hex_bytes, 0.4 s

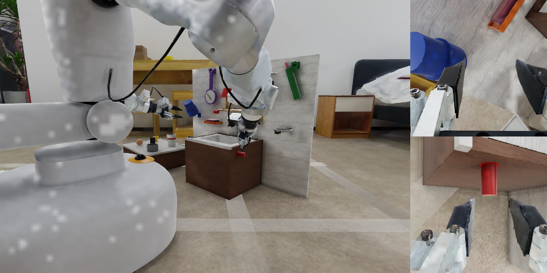R 157 207 873, 1 77 64, 62 -51 60, 31. L -134 102 1229, 83 24 51, 15 77 -62, 47. Camera 448, 0 18 98, 100 0 0

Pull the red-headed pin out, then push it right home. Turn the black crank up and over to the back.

800800800800800800AEF7DDA777F78179C2B248DA
